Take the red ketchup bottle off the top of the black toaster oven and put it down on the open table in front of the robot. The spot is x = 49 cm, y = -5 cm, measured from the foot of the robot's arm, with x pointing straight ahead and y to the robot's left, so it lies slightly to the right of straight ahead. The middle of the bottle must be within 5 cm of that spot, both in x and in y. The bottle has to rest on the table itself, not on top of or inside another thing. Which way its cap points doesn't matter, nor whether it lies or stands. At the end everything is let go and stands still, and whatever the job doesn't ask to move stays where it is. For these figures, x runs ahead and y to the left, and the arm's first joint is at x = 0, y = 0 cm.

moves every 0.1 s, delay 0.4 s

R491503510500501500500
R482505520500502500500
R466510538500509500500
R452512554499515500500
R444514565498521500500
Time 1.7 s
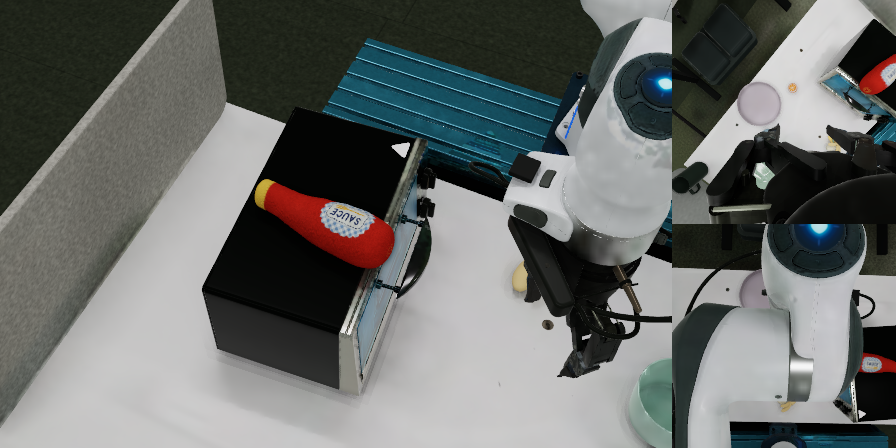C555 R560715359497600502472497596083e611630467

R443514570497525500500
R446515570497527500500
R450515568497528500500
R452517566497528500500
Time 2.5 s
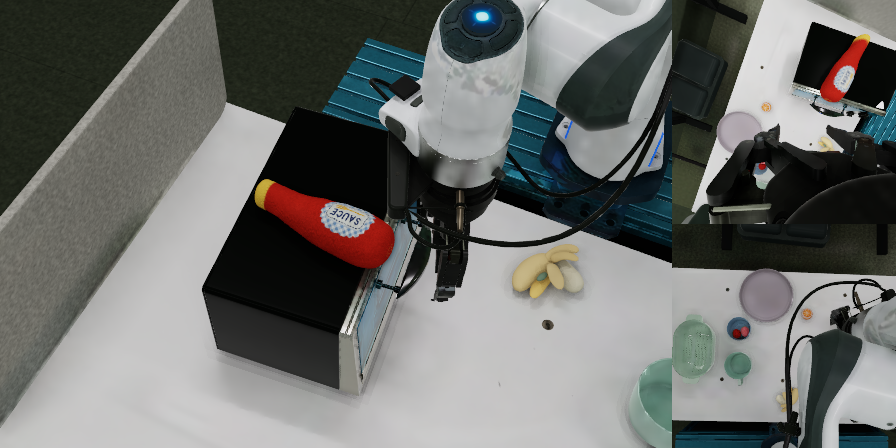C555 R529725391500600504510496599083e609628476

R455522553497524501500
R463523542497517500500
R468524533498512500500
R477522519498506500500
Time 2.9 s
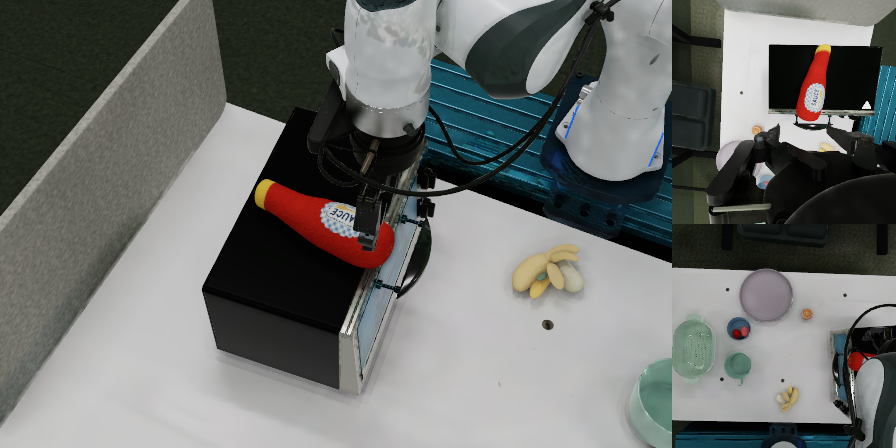C555 R512731412500600503537498593083e607628480

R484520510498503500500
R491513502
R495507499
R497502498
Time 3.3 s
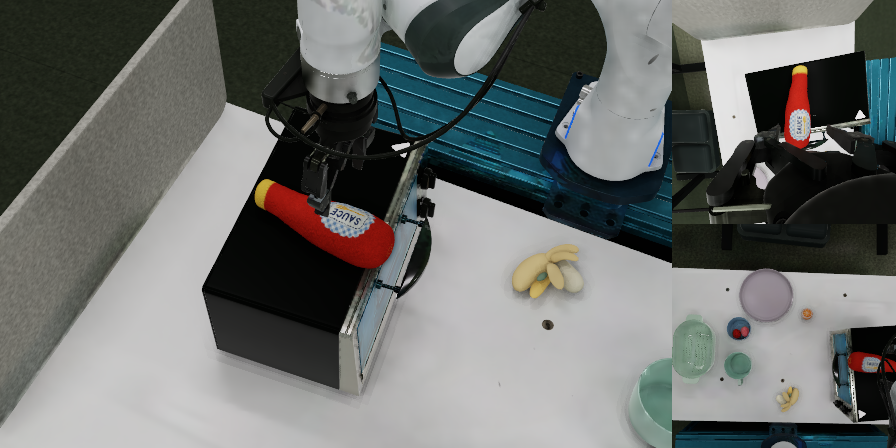C555 R502738425500600502550498586083e604628480

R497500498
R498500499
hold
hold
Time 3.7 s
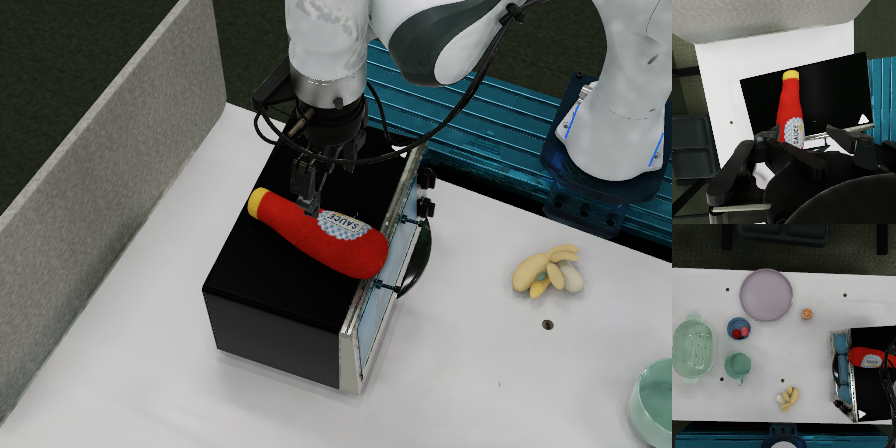C555 R500741426500600502551498586083e603629479

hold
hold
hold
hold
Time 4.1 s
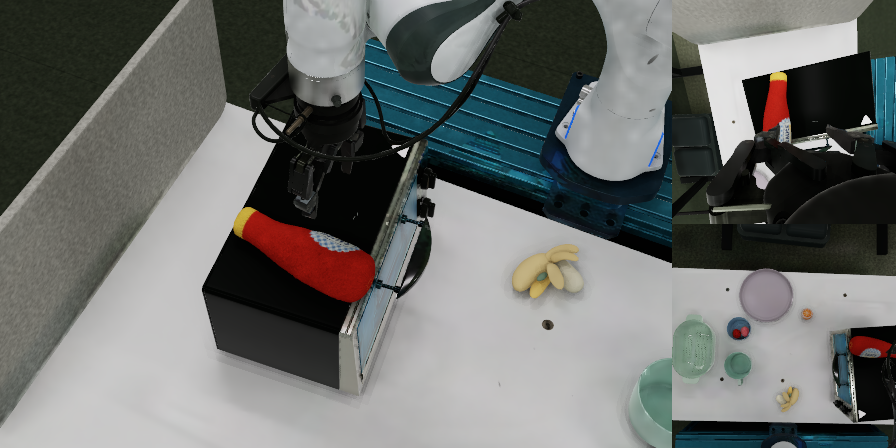C555 R499741426500600500551500586083e602629479

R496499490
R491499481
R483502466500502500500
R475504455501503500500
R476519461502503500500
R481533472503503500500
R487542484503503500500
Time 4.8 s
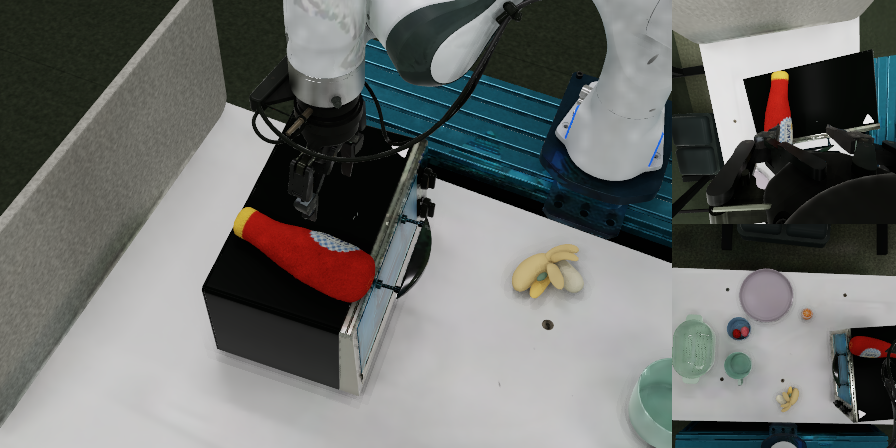C555 R499741423500600498551501586083e601629477

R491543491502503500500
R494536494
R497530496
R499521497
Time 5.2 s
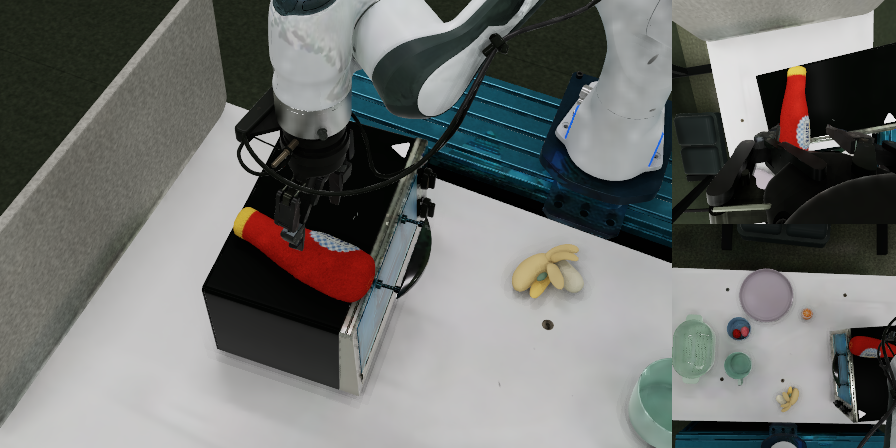C555 R495748414500600499551501586083e596632471

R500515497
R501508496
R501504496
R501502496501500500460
